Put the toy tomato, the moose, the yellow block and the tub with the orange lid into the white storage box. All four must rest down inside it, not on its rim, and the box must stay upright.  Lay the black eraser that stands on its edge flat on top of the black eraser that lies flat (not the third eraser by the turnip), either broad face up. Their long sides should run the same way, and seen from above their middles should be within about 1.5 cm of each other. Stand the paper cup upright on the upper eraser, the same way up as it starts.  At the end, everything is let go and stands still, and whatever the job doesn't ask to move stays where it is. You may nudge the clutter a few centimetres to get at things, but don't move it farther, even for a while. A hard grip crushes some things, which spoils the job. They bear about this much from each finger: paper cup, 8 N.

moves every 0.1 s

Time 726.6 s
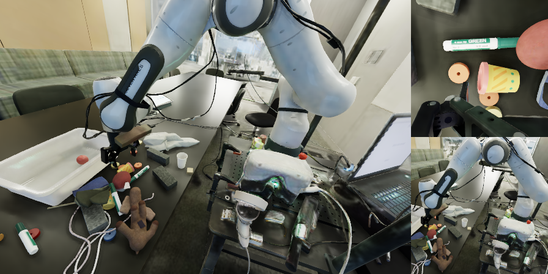C531 R428624372501600499453500412084e515481366

R494513504502504501500
R493511504502504502500
R493510504501504502500
R492509504501504502500
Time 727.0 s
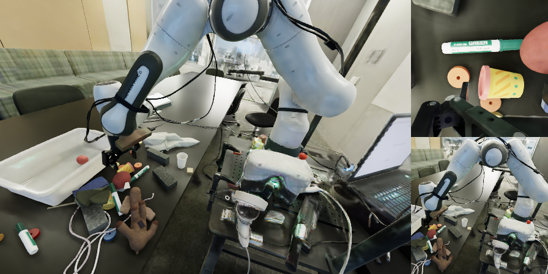C531 R429627373502600499452500412084e514483365

R492510504501504502500
R492508504501503503500
R492506504501503503500
R492503504501503503500
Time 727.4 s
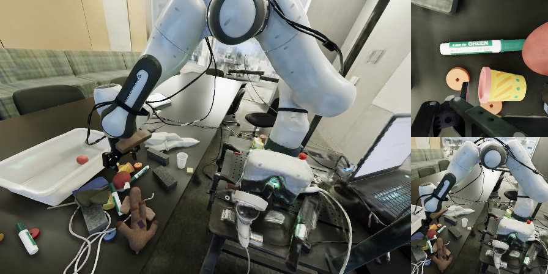C531 R429629373502600499452500412084e513485365

R492501503501503502500
R492500503501503502500
R493500503501503502500
R494501503501503502500
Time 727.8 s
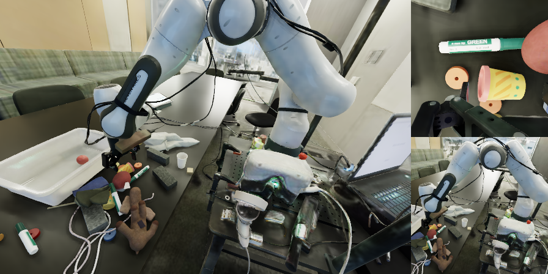C531 R428629373502600499452500412084e513485365

R495501503501503502500
R495501503501503502500
R494501503501503502500
R494500503501503502500
R494500503501503502500
R494500503501503502500
R494500503501503502500
R494500503501503502500
R495501503501503502500
R497501503501502502500
R498501503
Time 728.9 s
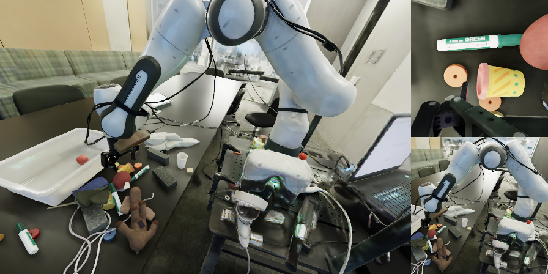C531 R427629373501600499450500413084e513485365

R499501503
R500500503
R500500503
R500500502
R500500502
R500500502
R500500502
R500500502
R498508502501504500500
R497514501501506500500
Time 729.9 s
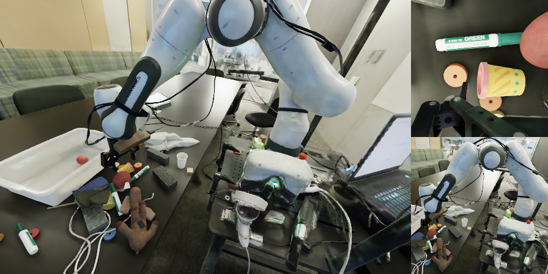C531 R427630373500600500448500414084e512486365

R495518501501506500500
R494517501501505500500
R495515500500504500500
R495513500
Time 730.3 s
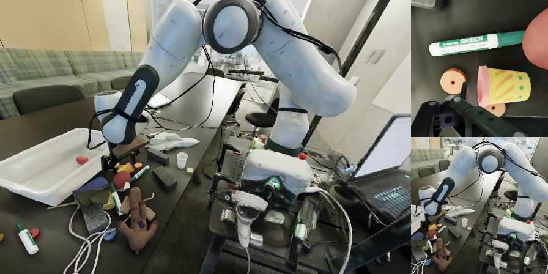C531 R426635373500600500444500417084e511490365

R496511500
R496510500
R497510500
R497509500
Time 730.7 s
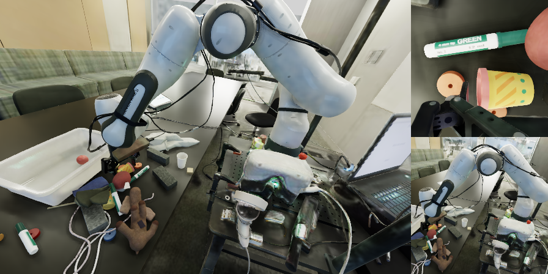C531 R426638373500600500444500417084e510492365

R498506500
R498503500
R498501500
R498500500
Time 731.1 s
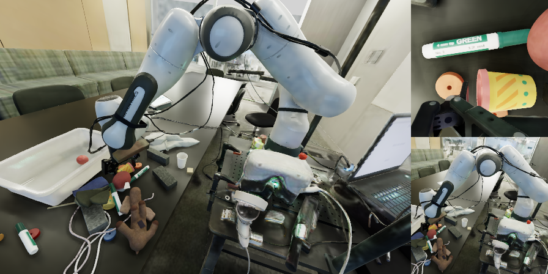C531 R426639373500600500443500418084e509494365

R498500500
hold
hold
hold
hold
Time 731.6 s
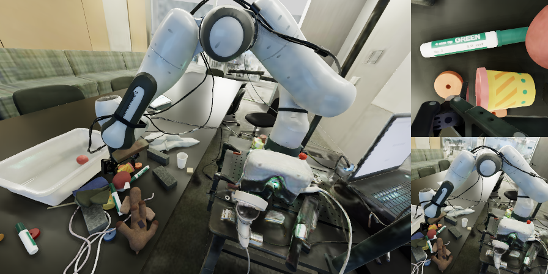C531 R425639373500600500443500418084e509494365

R500500500500499500460
R500500500500499500460
R500500500500499500460
R500500500500499500460
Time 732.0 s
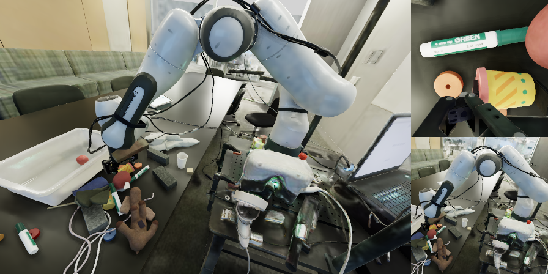C531 R425639373500600500443500418060e509494365

R500500500500499500460
R501500500500499500460
R501500500500499500460
R501500500500499500460
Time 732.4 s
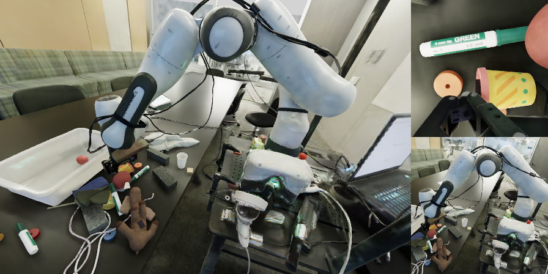C531 R425639373500600500443500418058e509494365

hold
hold
hold
hold
R504489500
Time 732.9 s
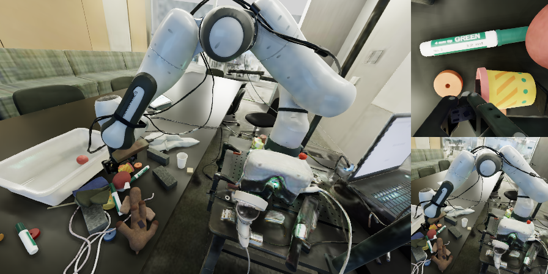C531 R425639373500600500444500417058e509493365

R507477500
R507458500
R508439500
R505425501499506502490
